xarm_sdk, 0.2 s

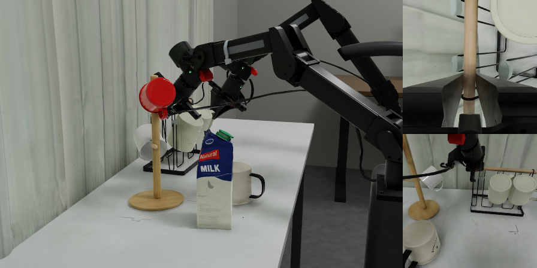R 543 -230 129, 52 13 -85, 78 -47 41, 15. L 623 -5 177, 66 -26 -71, -73 2 -68, 15. Camera 75 1302 465, 31 -92 -24, -95 -32 0
right.set_servo_cartesian([543.4, -229.7, 129.4, 154.4, -19.9, 68.5])
right.set_gripper_position(151)
left.set_servo_cartesian([622.6, -4.6, 177.1, -135.9, -10.3, -101.3])
left.set_gripper_position(149)

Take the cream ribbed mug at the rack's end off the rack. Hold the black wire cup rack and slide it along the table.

right.set_servo_cartesian([536.2, -225.8, 144.7, 154.1, -20.2, 69.0])
right.set_gripper_position(0)
left.set_servo_cartesian([623.9, -2.1, 177.3, -135.9, -10.3, -100.8])
left.set_gripper_position(0)
